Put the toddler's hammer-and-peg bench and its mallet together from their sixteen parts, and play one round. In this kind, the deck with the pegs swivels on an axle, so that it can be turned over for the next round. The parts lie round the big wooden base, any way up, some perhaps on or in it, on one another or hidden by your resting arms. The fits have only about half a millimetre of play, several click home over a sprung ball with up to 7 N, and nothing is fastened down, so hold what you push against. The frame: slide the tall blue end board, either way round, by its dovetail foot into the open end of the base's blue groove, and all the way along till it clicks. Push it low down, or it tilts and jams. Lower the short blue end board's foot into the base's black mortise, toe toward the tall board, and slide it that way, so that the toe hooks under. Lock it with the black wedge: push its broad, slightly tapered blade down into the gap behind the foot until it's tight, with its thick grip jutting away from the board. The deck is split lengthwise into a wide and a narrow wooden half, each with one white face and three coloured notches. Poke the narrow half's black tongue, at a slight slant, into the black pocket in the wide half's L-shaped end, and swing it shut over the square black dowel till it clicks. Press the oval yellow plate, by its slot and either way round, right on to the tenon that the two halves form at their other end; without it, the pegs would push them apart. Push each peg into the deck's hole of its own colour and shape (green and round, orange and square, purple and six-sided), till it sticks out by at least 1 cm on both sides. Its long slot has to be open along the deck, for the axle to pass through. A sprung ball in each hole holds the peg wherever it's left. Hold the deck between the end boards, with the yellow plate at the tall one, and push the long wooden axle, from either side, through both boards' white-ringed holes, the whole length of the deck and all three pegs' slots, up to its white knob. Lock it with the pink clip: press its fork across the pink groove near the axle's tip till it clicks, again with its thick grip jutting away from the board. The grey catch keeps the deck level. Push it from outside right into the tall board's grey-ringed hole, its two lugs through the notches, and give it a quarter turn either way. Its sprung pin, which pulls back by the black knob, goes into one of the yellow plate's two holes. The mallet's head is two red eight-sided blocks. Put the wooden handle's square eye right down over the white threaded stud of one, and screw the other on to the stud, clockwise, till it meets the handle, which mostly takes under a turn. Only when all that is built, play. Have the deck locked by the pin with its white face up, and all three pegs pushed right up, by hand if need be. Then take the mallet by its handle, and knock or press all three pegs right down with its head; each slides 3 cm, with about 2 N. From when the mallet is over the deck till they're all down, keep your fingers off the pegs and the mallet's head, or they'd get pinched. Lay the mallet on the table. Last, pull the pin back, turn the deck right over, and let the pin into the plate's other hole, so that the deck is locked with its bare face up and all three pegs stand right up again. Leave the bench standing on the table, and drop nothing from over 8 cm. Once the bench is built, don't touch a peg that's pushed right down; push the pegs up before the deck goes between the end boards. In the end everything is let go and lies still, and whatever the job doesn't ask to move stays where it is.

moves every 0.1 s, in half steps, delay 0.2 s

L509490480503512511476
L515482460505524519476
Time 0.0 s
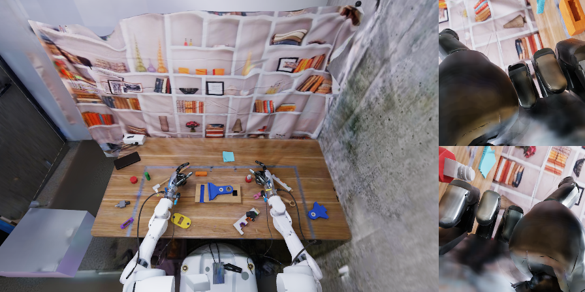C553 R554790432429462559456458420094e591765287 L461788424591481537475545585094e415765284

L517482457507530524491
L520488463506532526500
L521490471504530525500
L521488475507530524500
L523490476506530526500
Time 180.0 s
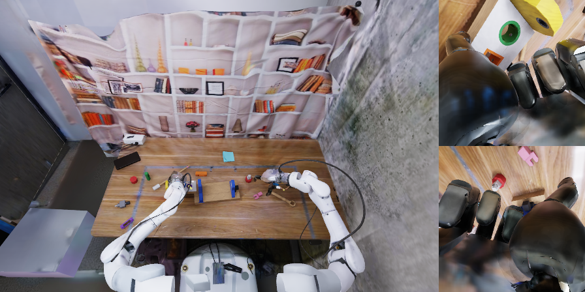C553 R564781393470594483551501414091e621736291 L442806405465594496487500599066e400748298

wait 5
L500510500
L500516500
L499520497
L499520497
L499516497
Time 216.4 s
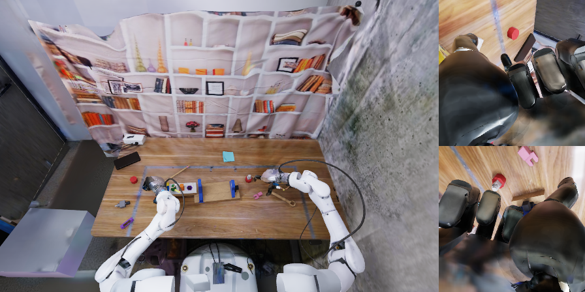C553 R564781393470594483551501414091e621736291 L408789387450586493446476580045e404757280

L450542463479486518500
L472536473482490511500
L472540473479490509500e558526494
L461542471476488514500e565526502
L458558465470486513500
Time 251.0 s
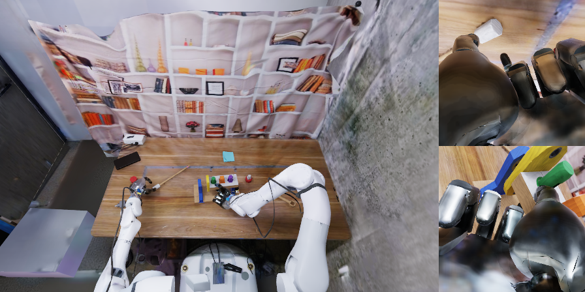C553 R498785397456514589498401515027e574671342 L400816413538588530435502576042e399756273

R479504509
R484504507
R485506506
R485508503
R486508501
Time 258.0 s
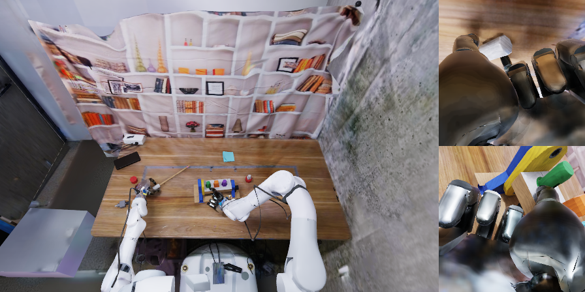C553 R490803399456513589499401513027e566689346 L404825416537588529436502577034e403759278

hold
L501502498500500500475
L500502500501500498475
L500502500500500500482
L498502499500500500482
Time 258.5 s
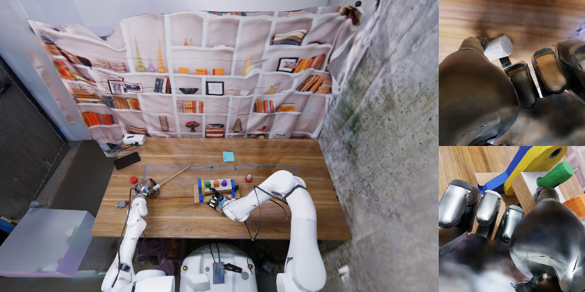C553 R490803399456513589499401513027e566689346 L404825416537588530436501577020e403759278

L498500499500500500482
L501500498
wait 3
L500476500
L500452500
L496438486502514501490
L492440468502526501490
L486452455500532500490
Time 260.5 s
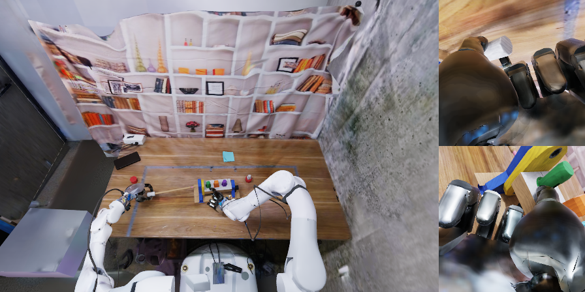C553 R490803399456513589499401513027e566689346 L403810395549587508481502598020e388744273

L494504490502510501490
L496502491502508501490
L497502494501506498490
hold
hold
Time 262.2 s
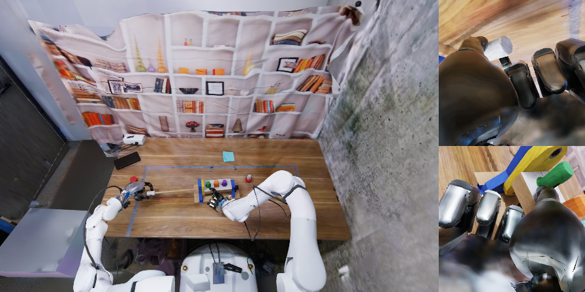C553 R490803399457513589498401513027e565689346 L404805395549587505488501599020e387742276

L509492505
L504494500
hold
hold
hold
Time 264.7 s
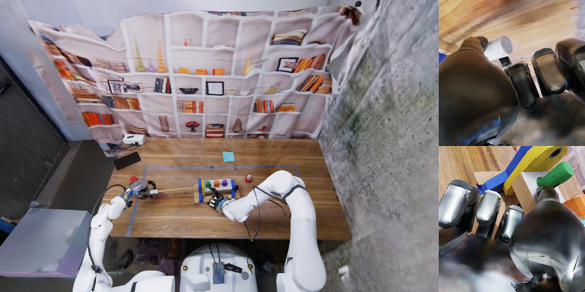C553 R491803399458513590498401513027e565689346 L408804397548587506485501599020e387742273

hold
hold
hold
hold
L494498499
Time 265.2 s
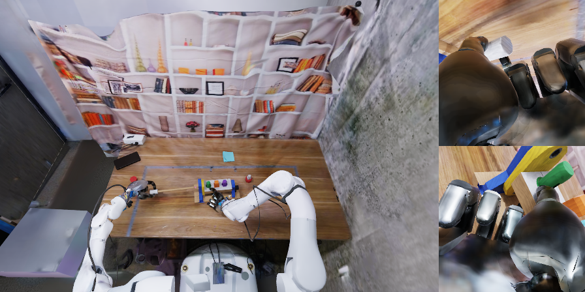C553 R490803399457513590498401513027e565689346 L408804397548587506485501599020e387742274

L488498498
L480500498
L476502498
L480512491
L484522487
L488528484498502499490
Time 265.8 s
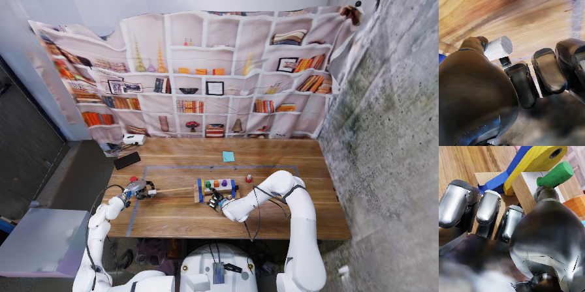C553 R490803399457513590498401513027e565689346 L405804396548587506486501599020e387742274

L492526486
L490518492
L492514493
L495514493
L496516491501500498490
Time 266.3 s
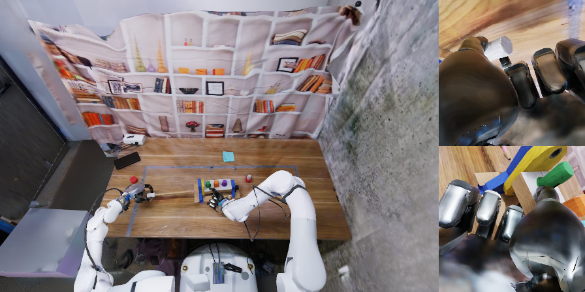C553 R490803399457513590498401513027e565689346 L403809393549587505487501599020e388743275

L494516490
L494512494
L496504500
hold
hold
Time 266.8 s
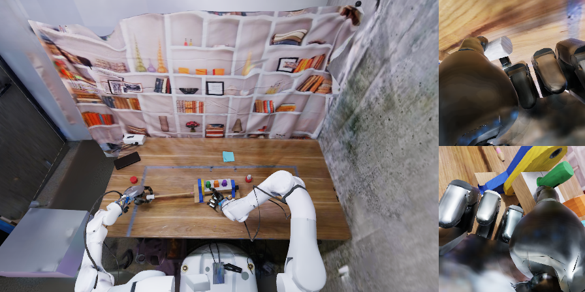C553 R490803399457513590498401513027e565689346 L403811392550587506487501599020e388743275

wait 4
L502478513
L506456526499500502490
L510456524
L510472515
L511490504
L512494502
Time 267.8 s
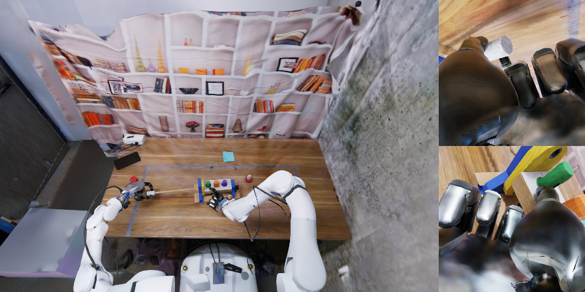C553 R490803399457513590498401513027e565689346 L404805396549587506487501599020e387742275

L510492503
L504496500
hold
hold
hold
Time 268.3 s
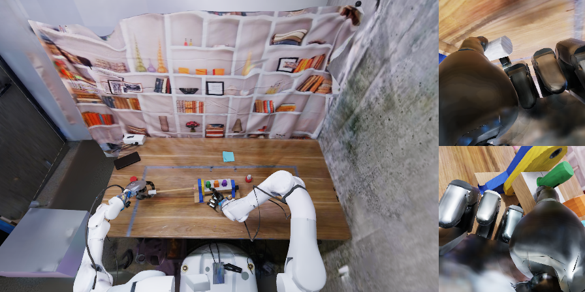C553 R490803399457513590498401513027e565689346 L406804396549587506487501599020e387742275

hold
L500498500499498502490
L502498501
L504498500
hold
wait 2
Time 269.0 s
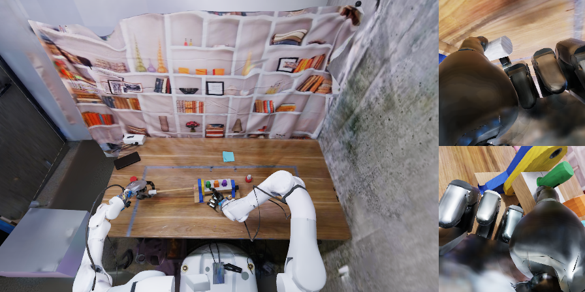C553 R490803399457513590498401513027e565689346 L406804396548587506486501599020e387742274

hold
L504500500
L509500500
L512500502
L514500503
L515502502
L516502500
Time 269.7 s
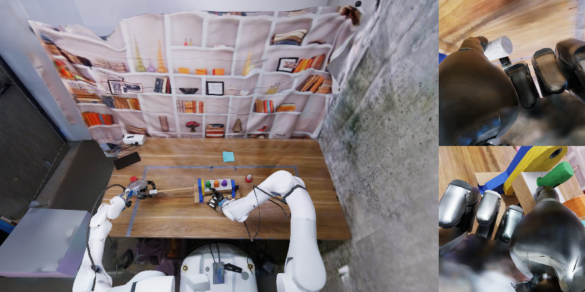C553 R490803399457513590498401513027e565689346 L408804397548587506486501599020e387742273

L521502500
L525500500
L500500500500500500490
L500500500
hold
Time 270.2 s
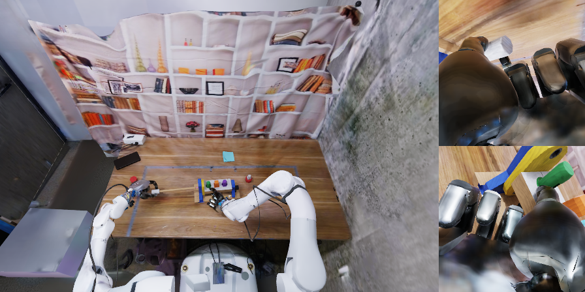C553 R490803399457513590498401513027e565689346 L411804397548588506486501599020e387743273

L506498501
hold
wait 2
L506500501
L512500502
L515500502
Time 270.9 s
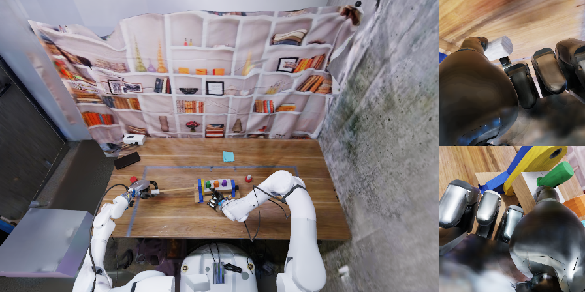C553 R490803399457513590498401513027e565689346 L411804397547588506485502599020e387743272

L515500502501502498490
L515500502
L518500501
L520500502
L521502500
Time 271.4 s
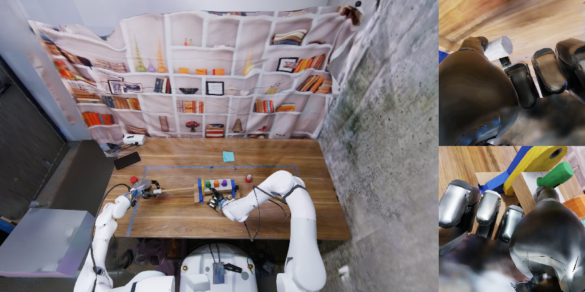C553 R490803399457513590498401513027e565689346 L414804397548588506486501599020e388743272

L520502502
L521500500
L521500500
L521500500
L520502502
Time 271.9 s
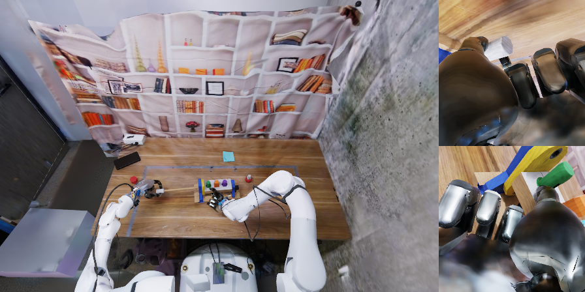C553 R490803399457512590498401513027e565689346 L418804398548588506486501599020e388744272

L520502502
L521502500
L521500500
L521500500
L521502500
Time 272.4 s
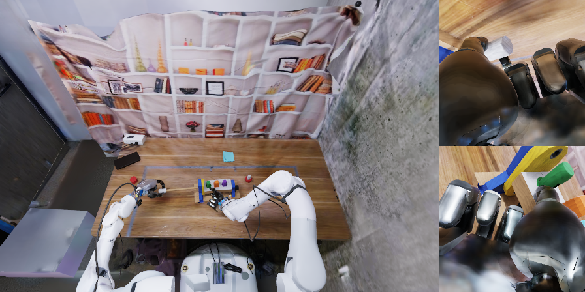C553 R490803399457512590498401513027e565689346 L421804398548588506486501599020e389745271

L522502501
L521502500
L522500501
L523500499
L522500501
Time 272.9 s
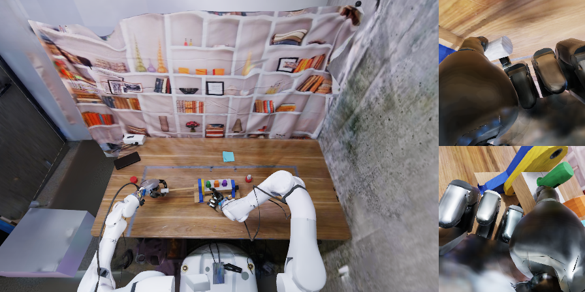C553 R490803399457512590498401513027e565689346 L425804399548588506486501599020e389746271

L521500500
L523502499
L528500499
L531500499
L536500497
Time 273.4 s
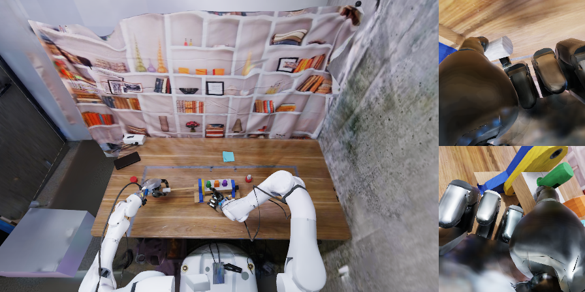C553 R491803399458512590498401513027e565689346 L427804399547588506484501599019e390747271

L500500500500500500490
L500500500
hold
hold
hold
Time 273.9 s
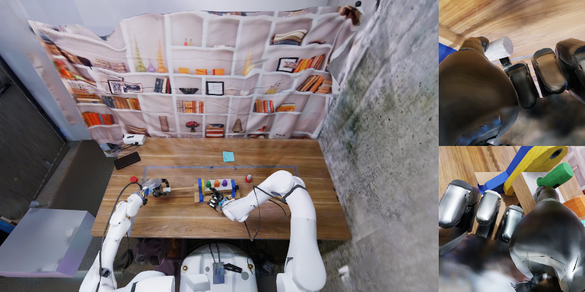C553 R490803399458512590498401513027e565689346 L427804400546588507484501599019e390747271

R500500500 L509500500
L516500500
R499500502503498499490 L521500500
L523500499
L523500499
L523500499
L523500499
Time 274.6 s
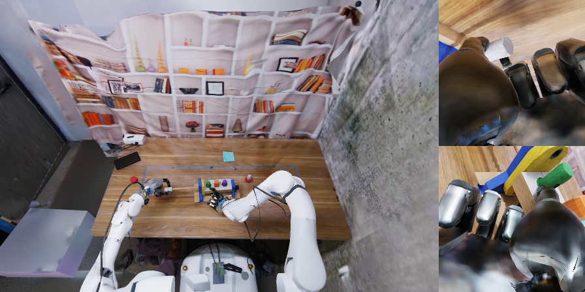C553 R490803399457512589498401512027e565689346 L430804400546588507483501599019e391748271

L523500499
L523500499
L521500500
L521500500
L523502499
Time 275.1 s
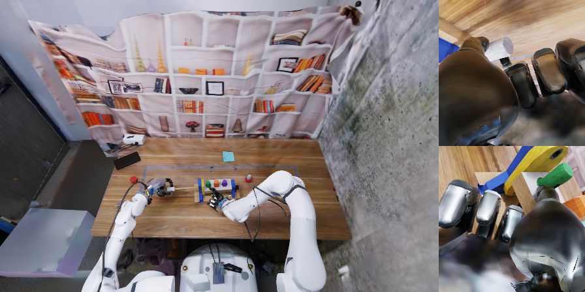C553 R490803399457512589498401512027e565689346 L433804401546588507484501599019e392749272

L523500499
L523500499
L522500498
L522500498
L521500500
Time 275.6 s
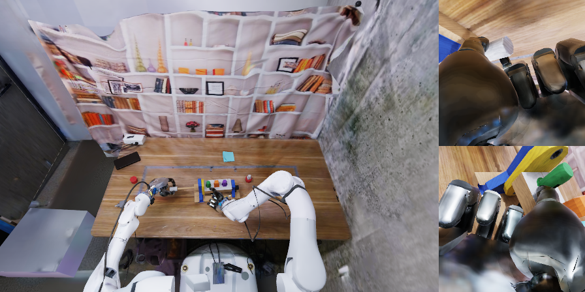C553 R490803399457512589497401512027e565689346 L437804401547588507484501599019e393750272

L521502500
L521502500
L521502500
L519500499
L519500499
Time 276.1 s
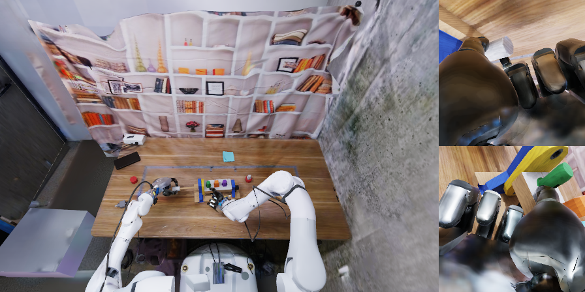C553 R490803399457512589497401512027e565689346 L441804401547588507484501599019e394751272

L521500500
L521500500500498500490
L521500500
L519502499
L516502500
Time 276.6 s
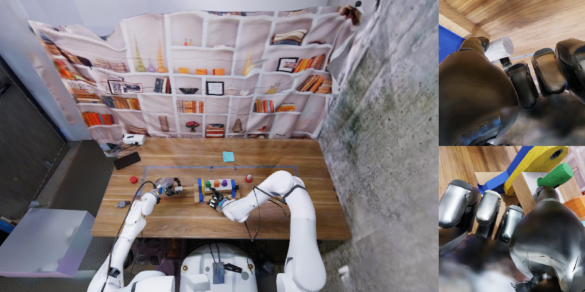C553 R490803399457512589498401512027e565689346 L445804401547588507483501599018e395752273

L518500501
L518500501
L518500501
L518502501
L518502501
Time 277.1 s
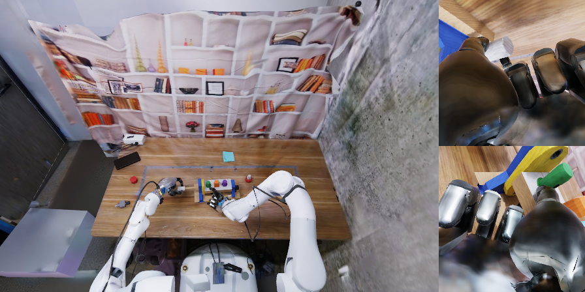C553 R490803400457512589498401512027e565689346 L449804402547588507483501599018e396754273

L518500501
L518500501
L518500501
L518502501
L518502501
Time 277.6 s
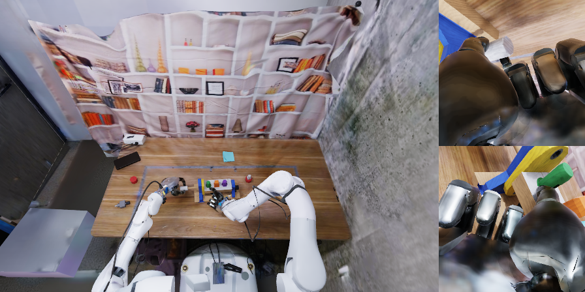C553 R490803400457512589497401512027e565689346 L452804402547588507483501599018e398755274

L518502501
L516500500
L516500500
L518502501
L518502501
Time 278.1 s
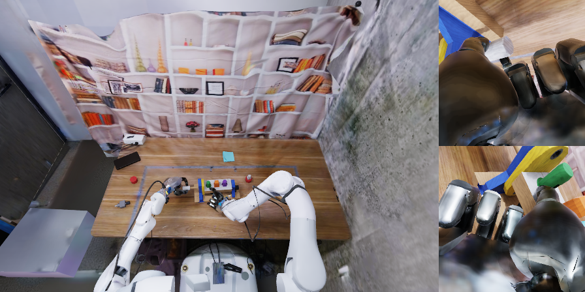C553 R490803400457512589497401512027e565689346 L456804402546588507483501599018e399756274

L518502501
L518502501
L518502501
L519502499
L519502499
